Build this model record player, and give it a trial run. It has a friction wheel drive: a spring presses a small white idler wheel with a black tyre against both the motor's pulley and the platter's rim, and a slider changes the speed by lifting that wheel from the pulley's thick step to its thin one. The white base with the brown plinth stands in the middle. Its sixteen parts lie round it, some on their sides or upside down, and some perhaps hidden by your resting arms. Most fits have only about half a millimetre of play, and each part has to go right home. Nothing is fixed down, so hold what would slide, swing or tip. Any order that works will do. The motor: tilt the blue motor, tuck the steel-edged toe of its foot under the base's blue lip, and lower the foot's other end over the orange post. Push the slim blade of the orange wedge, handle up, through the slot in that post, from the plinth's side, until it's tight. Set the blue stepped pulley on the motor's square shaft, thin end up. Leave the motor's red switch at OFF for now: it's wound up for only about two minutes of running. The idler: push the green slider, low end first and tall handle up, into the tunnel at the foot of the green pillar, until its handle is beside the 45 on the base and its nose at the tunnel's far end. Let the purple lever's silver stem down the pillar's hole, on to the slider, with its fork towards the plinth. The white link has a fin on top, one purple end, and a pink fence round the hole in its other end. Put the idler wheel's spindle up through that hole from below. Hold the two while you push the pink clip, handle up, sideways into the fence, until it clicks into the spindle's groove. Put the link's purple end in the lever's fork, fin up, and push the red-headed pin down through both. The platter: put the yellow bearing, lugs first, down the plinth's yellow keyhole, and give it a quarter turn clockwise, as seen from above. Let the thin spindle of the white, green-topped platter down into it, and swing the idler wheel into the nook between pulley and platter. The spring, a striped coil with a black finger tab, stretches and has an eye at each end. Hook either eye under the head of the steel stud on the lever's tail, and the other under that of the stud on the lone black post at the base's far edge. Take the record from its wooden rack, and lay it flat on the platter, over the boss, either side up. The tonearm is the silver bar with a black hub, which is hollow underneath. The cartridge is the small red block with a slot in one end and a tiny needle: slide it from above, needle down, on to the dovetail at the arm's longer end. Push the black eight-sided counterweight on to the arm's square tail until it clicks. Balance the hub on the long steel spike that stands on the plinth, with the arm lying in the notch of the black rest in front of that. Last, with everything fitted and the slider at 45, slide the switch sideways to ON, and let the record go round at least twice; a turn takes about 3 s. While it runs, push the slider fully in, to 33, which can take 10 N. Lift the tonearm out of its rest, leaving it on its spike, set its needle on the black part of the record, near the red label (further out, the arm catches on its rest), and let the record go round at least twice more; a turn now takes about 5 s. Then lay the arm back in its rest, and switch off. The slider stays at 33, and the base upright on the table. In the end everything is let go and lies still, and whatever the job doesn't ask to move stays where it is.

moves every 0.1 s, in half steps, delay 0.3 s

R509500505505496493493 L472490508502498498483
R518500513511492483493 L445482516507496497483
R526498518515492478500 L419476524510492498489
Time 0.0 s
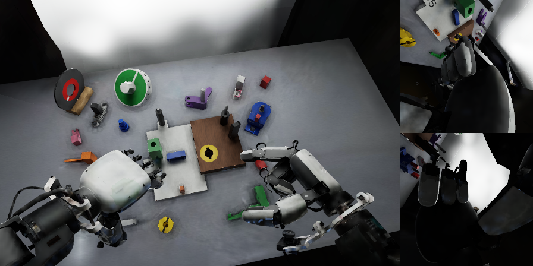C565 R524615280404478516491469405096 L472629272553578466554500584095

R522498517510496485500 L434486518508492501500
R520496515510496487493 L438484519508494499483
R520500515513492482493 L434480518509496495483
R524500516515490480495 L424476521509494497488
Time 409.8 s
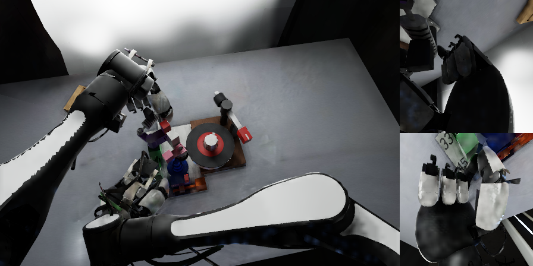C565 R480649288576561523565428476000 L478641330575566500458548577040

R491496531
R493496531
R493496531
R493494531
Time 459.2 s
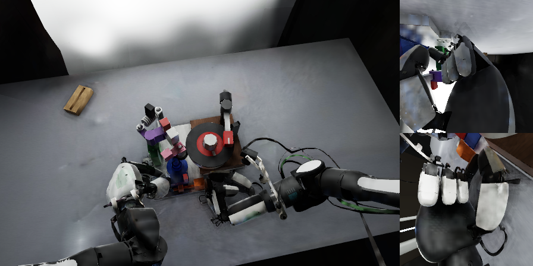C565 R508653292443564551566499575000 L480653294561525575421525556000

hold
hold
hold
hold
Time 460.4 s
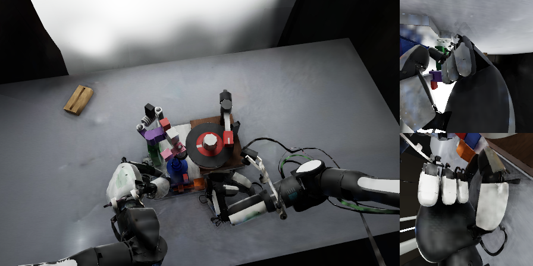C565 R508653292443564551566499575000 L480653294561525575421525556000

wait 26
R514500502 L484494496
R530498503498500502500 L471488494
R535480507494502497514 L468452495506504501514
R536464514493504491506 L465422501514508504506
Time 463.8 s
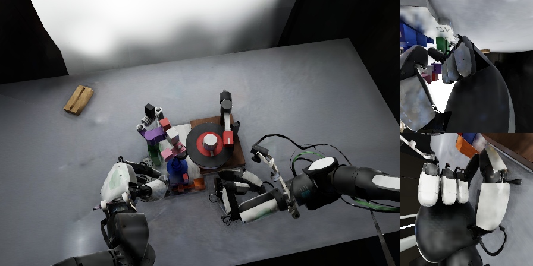C565 R514651292447570548567501574002 L480644292568520571427524563001

R547460548492522474515 L471466502524522514505
R545458549491524478512 L469468503522522515505
R541456553493526483516 L471470504522524517505
R538456556493528483513 L473470506522524517505
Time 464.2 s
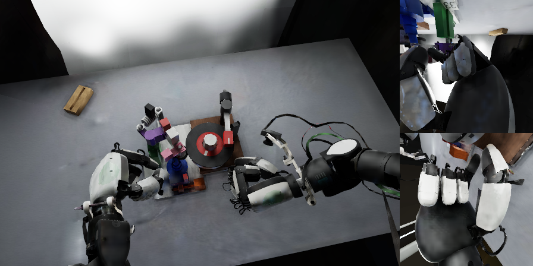C565 R524646298467584543574496567007 L480634292580511559440508580001

R532452557494530487517 L472472508522524517506
R523448560495532491514 L472474508521524519506
R513448563495534495515 L470474510521522521506
R504446563494534499512 L472474510519522521505
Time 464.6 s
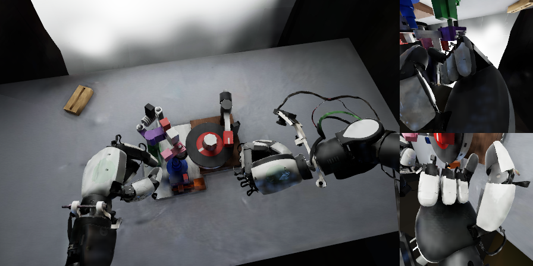C565 R532641307487592538585490553018 L480628291590510542459491591002

R487446561493532503511 L474472510521524519505
R473446559493532507509 L474470512521524519505
R459448556491532509507 L472472514521522523506
R448450549488528510506 L474470514521522523505
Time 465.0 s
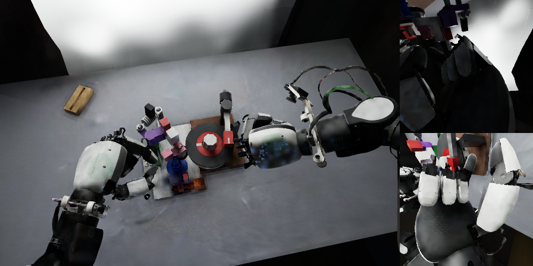C565 R535634316499595532593489535028 L480623291595515527477477595004

R435454543488526512505 L478466515523522522506
R431458540488526514505 L477466517523522522505
R450470525495514509500 L479466515521520521505
R472484512 L479466515523520524505
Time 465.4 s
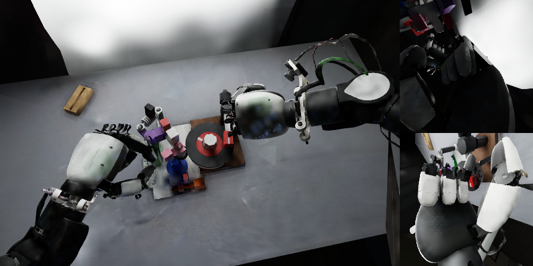C565 R530625326502598520599496510032 L480619290596527507504462592006

R490494502 L481464515523520524506
L481462515523520522505
L481460515523520522506
L481460515525518524505
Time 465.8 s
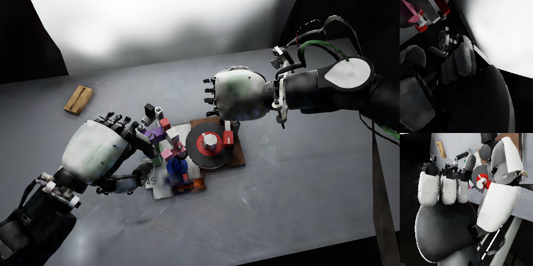C565 R522620330498599516600501501033 L480615290591541493528453584008

L483458516525516524506
L488458514525516524505
L490456513527514524506
L493454509527514522505
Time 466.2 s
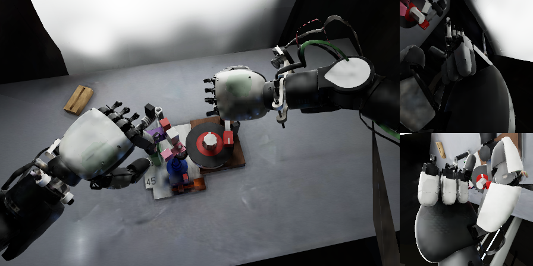C565 R522620330499599516600501501033 L479610291581557485549449570010

L497460508525514522505
L501470506525516524505
L505486505520516527505
L507498505518514527500
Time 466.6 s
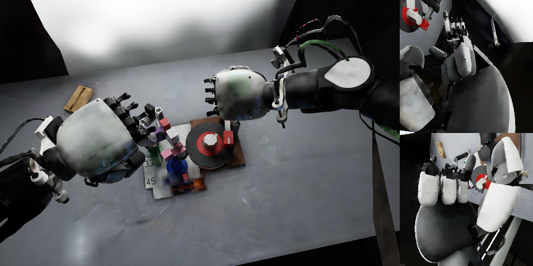C565 R522620330499599516600501501033 L479605292566574486567450554012

L505508505516512529500
L506518501514514530500
L506522501514514530500
L504526501514514530500
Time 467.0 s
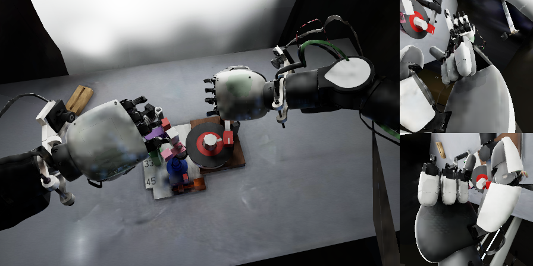C565 R522620330499599516600501501033 L479604292550586490581458542013

L504532499512514530500
L504532499510512526500
L504524499505508517500
L503522496502506514500
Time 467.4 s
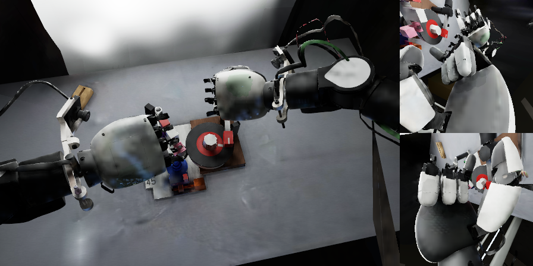C565 R522620330499599516600501501033 L479610292527596494592476530013

L498520498502506512500
L498518498502506510500
L496518497501504508500
L496518497501504508500
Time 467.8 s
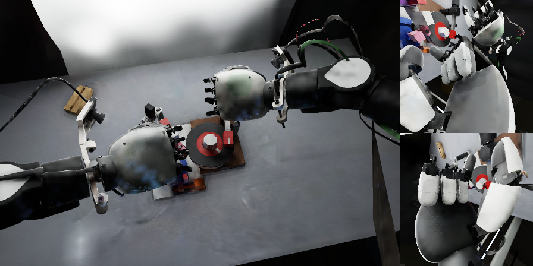C565 R522620330499599516600501501033 L480615293511599499597489523013

L494518499500504510500
L494518499500504510500
L496512499501502506500
L496506497
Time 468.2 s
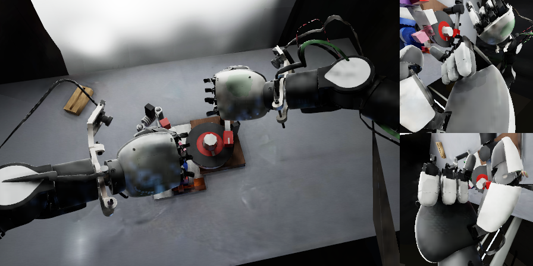C565 R522620330499599516600501501033 L481619293505600500598495520013

L494502497
L492502499
L492502499
L492502499
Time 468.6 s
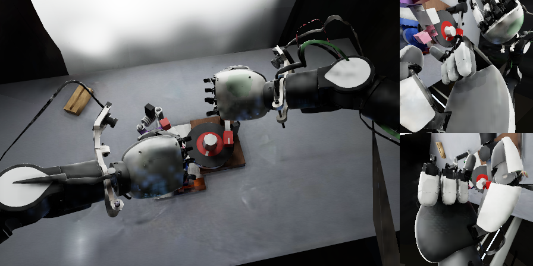C565 R522620330499599516600501501033 L481620293501600501598498519013

L494500499
hold
hold
hold
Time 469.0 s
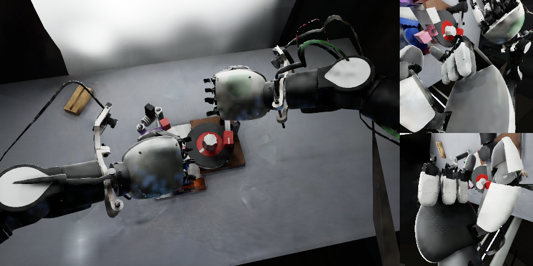C565 R522620330499599516600501501033 L481621292501600501598499519013

hold
hold
hold
hold
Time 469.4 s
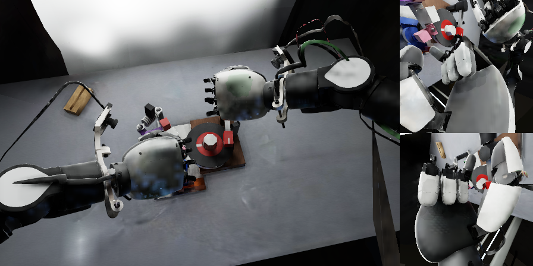C565 R522620330499599516600501501033 L481621292501600501598499518013

hold
hold
hold
hold
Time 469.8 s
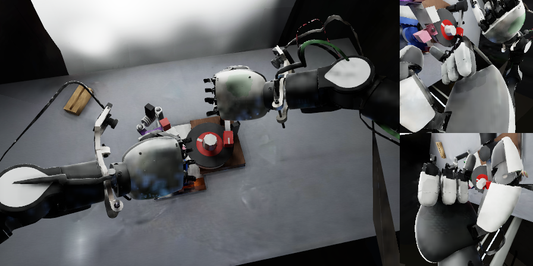C565 R522620330499599516600501501033 L481621292501600501598499518013

hold
hold
hold
hold
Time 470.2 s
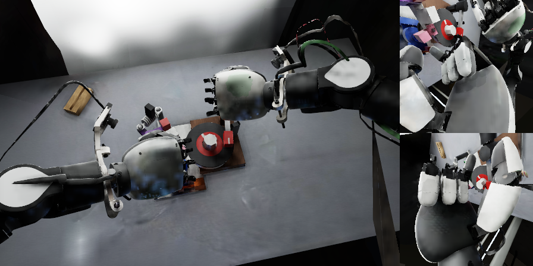C565 R522620330499599516600501501033 L481621292501600501598499518013

hold
hold
hold
hold
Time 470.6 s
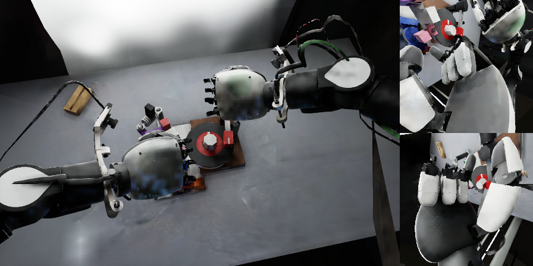C565 R522620330499599516600501501033 L481621292501600501598499518013

hold
hold
hold
hold
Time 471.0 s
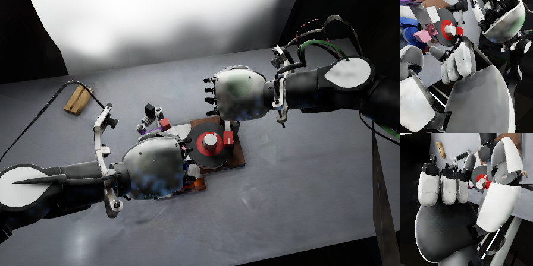C565 R522620330499599516600501501033 L481621292501600501598499518013

hold
hold
hold
hold
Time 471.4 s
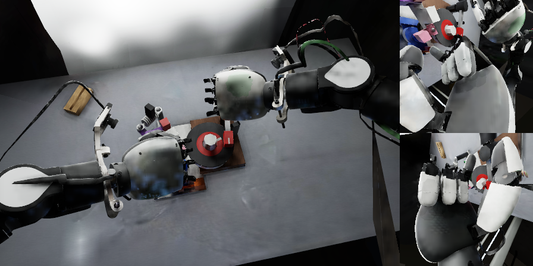C565 R522620330499599516600501501033 L481621292501600501598499518013

hold
hold
hold
hold
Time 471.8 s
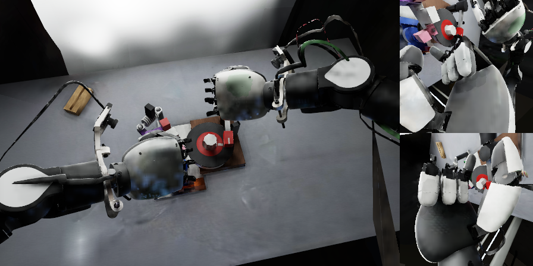C565 R522620330499599516600501501033 L481621292501600501598499518013

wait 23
R486518500
R474532500
R470536499
R477528494
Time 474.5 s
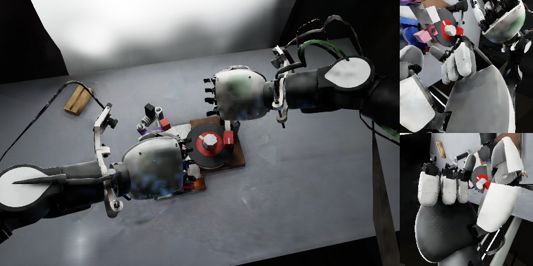C565 R522620330499599516600501501033 L481621292501600501598499518013

R486524496
R494524501
R498526500
R500524500
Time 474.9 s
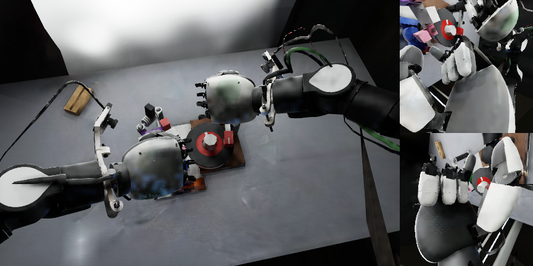C565 R517624330498599517600502502033 L481621292501600501598499518014

R498522500
R498520498
R498520498
R500520498
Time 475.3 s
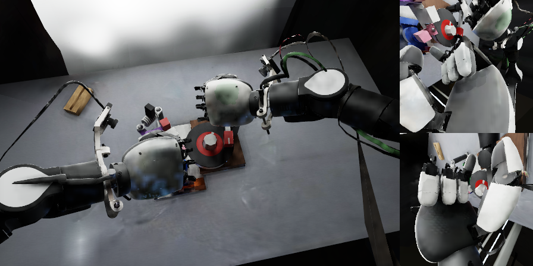C565 R517628331498598517600501501033 L481621292501600501598499518014

R500514498
R500508498
R500504500502500500464
R500502500502500500464
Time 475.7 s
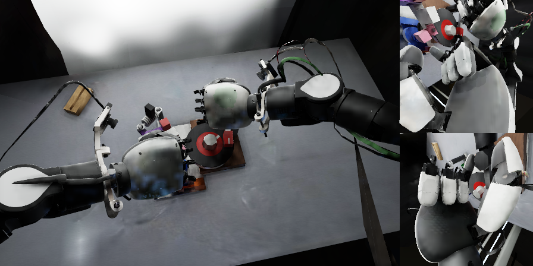C565 R517631331498598517600502502033 L481621292501600501598499518014

R502504498498502500480
R500502500500502500481
R500500500500500500481
hold
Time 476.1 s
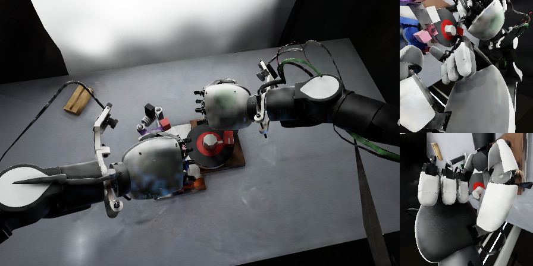C565 R517631331498598518600502501024 L481621292501600501598499518014

hold
hold
hold
R502494500
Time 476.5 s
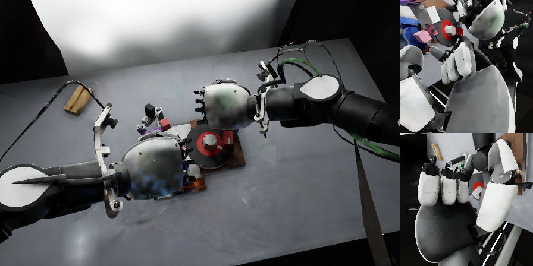C565 R517631331498598517600502501024 L481621292501600501598499518014

R502486502498500500490
R500484502496498499490
R494484501496494501490
R494490497498484502490
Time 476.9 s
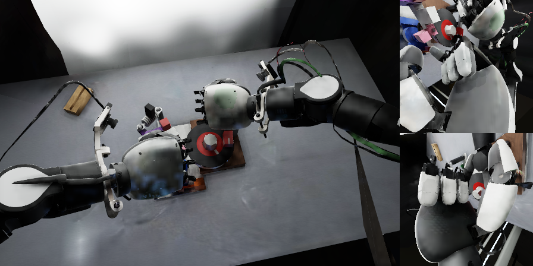C565 R517631331498598517600502501024 L481621292501600501598499518014

R496492499500476502490
R498494502500476502490
R497494504500476502490
R498494502500474500490
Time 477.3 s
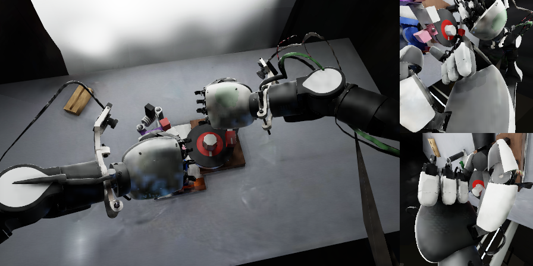C565 R517630330499599514600500507024 L481621292501600501598499518014

R498496502500474500490
R496496501500476502490
R496496501500476502490
R496496501500474502490
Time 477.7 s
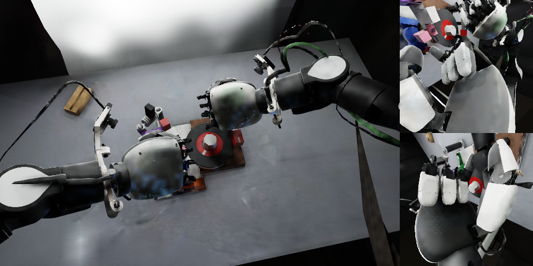C565 R518630330496599514597500524024 L481621292501600501598499518014

R496496501500474502490
R496496501500484502490
R496496501
R498494502
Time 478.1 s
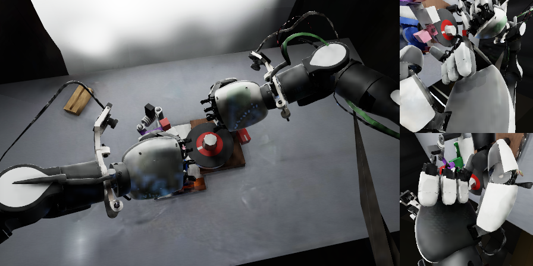C565 R518630330493599513591501540024 L481621292501600501598499518014

R498494500
R498494502
R498496502
R498496500
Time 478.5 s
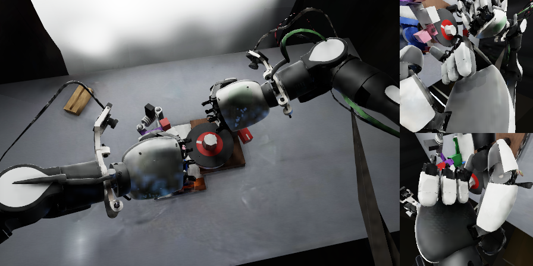C565 R517631330493599513590501545024 L481621292501600501598499518014

hold
hold
hold
hold
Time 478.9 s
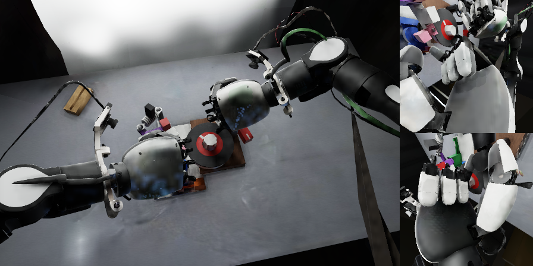C565 R517630330493599513589501545024 L481621292501600501598499518014

hold
hold
hold
hold
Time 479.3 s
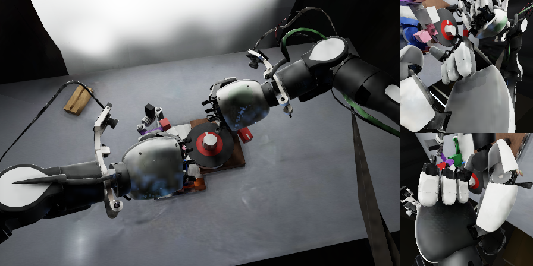C565 R517630331492599513589501545024 L481621292501600501598499518014

hold
hold
hold
hold
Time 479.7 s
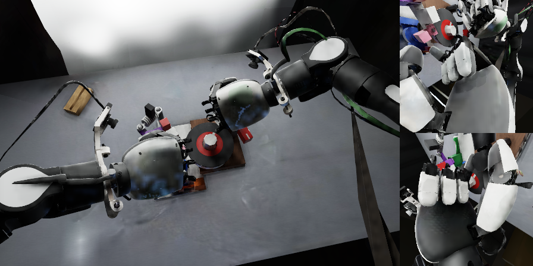C565 R517630330492599513589501545024 L481621292501600501598499518014

hold
hold
hold
hold
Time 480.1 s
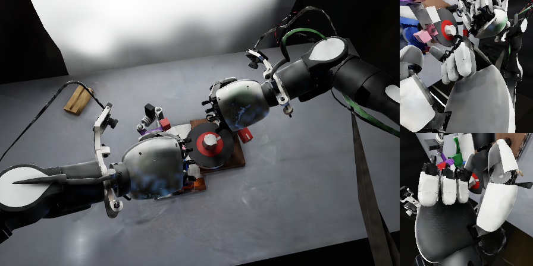C565 R517630330492599513589501545024 L481621292501600501598499518014

hold
hold
hold
hold
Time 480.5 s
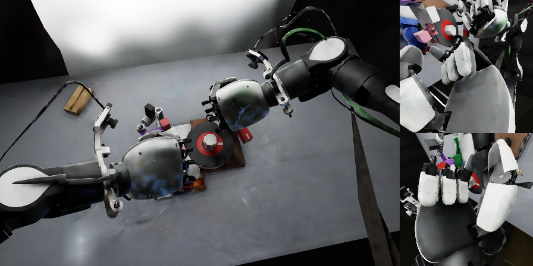C565 R517630330492599513589501545024 L481621292501600501598499518014

hold
hold
hold
hold
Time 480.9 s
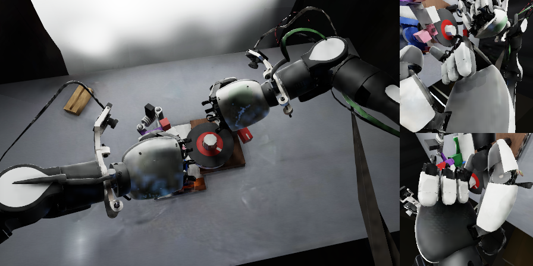C565 R517630330492599513589501545024 L481621292501600501598499518014

hold
R497500504499500492490
R495500505500500484490
R491502503503498490490
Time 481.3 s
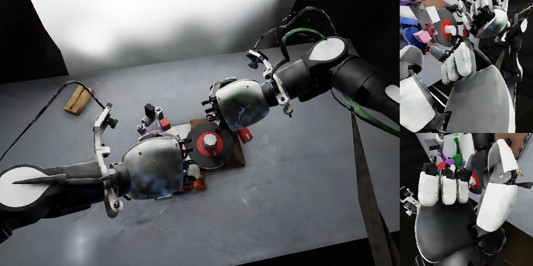C565 R517630330492599513589501545024 L481621292501600501598499518014

R494506501
R498510498
R502512498
R502512498
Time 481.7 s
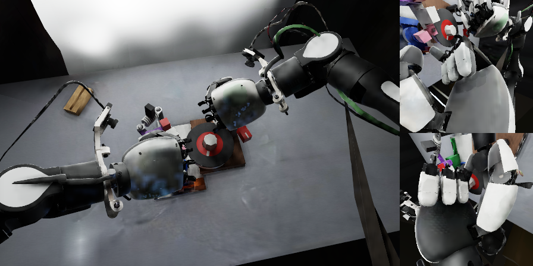C565 R516630331498599514589496546024 L481621292501600501598499518014

R502512500502500500490
R502510500
R502508500
R502508500
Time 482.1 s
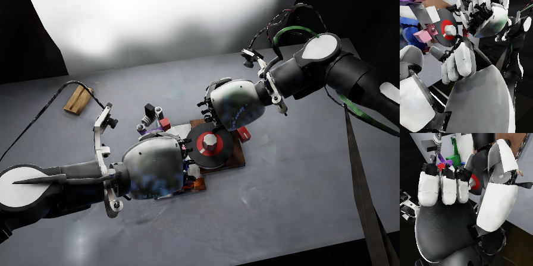C565 R516631331497599514589496546024 L481621292501600501598499518014

R502506500
R500506500
R500500500
hold
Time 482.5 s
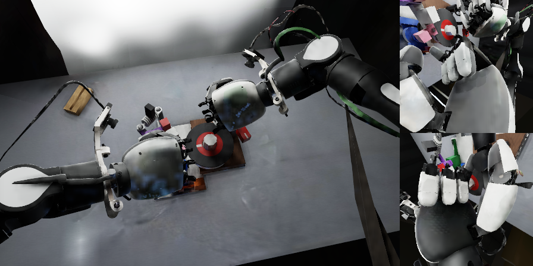C565 R516631331497599515589496546024 L481621292501600501598499518014

hold
hold
R500500500500500500517
R500500500500500500517
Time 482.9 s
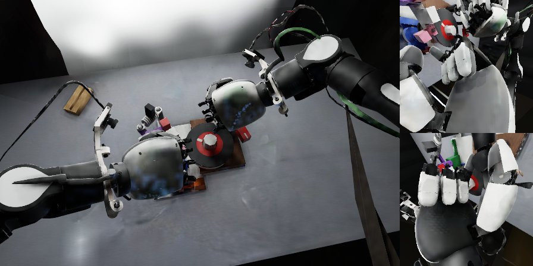C565 R516631331497599515589496545024 L481621292501600501598499518014

R500500500500500500513
R500500498500498502507
R502500498500500500506
R504500501500500500505
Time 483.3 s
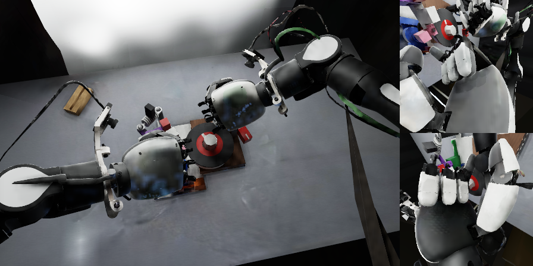C565 R516631331497599515589496545027 L481621292501600501598499518014

R502500500500500500505
hold
hold
hold
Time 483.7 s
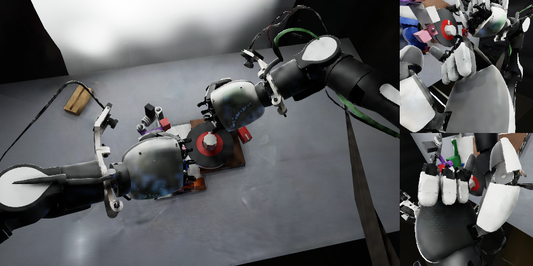C565 R516631331497599516589496545029 L481621292501600501598499518014

hold
hold
hold
hold
